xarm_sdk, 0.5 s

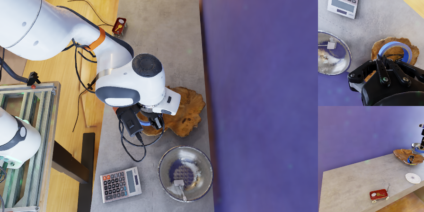R 488 28 136, 0 2 -100, -41 91 1, 12. Camera 492 -321 937, 3 45 -89, 100 -7 0
arm.set_servo_cartesian([487.9, 27.9, 135.9, 179.3, 0.6, -155.8])
arm.set_gripper_position(119)

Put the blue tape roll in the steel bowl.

arm.set_servo_cartesian([535.2, -37.2, 131.1, 179.8, 0.2, -156.8])
arm.set_gripper_position(2)
